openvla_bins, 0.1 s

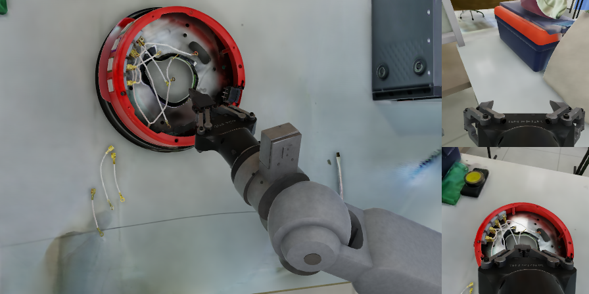R -42 -81 843, -48 -59 65, 88 -27 40, 0. L -664 119 512, 12 -71 69, 79 49 36, 102. Camera 896, 43 3 -90

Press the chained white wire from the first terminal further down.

129 130 128 128 128 128 0 128 128 128 128 128 128 255
